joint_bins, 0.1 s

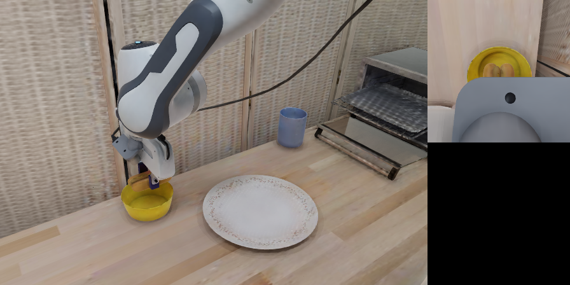R joints 23 33 3 -112 0 146 -22, 556 271 88, 0 2 -100, 100 1 0, 45. Camera -91 517 566, 73 -47 -50, -54 -84 1

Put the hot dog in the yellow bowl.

128 128 128 128 128 128 129 126
